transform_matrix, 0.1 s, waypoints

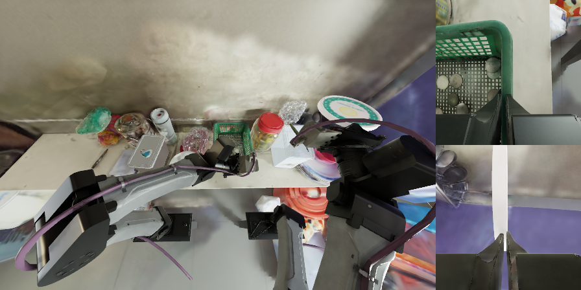R 228 -376 365, 94 -34 -7, 8 0 100, 2. L 208 -86 108, 15 -78 -61, -97 0 -24, 2. Camera 0 14 626, 55 -1 -84, -2 -100 1
right matrix: 0.336 0.079 0.939 0.228 0.942 0.000 -0.337 -0.376 -0.026 0.997 -0.075 0.365; gripper: 0.002
left matrix: -0.189 -0.971 0.146 0.208 -0.623 0.004 -0.782 -0.086 0.759 -0.239 -0.606 0.108; gripper: 0.002

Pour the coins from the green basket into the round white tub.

right matrix: 0.335 0.079 0.939 0.228 0.942 0.001 -0.336 -0.376 -0.027 0.997 -0.074 0.366; gripper: 0.000
left matrix: -0.184 -0.971 0.155 0.209 -0.623 -0.006 -0.782 -0.086 0.760 -0.241 -0.604 0.107; gripper: 0.000
